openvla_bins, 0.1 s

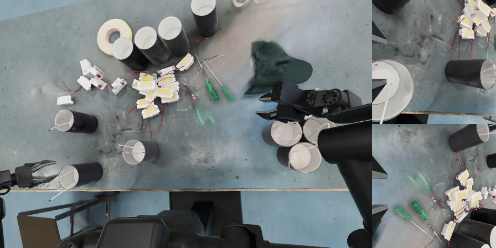R 242 -54 615, -45 -5 89, 22 -97 6, 36. L -557 191 826, 76 -15 63, 32 93 -16, 47. Camera 909, -21 -10 -97

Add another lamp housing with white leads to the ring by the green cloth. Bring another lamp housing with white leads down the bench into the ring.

118 133 129 128 129 126 86 128 128 128 128 128 128 110
